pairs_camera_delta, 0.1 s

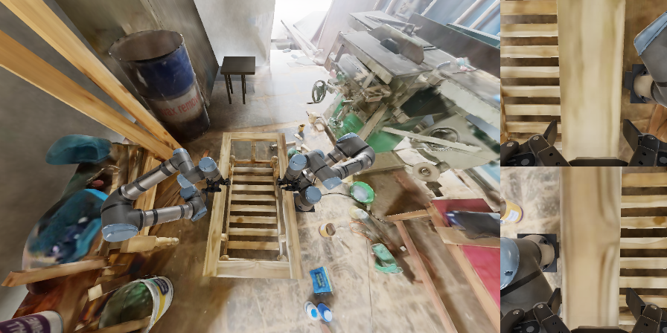R 242 138 950, 2 53 85, -100 -1 2, 87. L -198 134 955, 4 47 88, -100 0 5, 88. Camera 1390, -1 -49 -87

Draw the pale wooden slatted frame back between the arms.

R: position x=+0 y=-12 z=-18 grip=+1 | L: position x=+0 y=-11 z=-17 rotation rx=-0.1 ry=+0.0 rz=+0.0
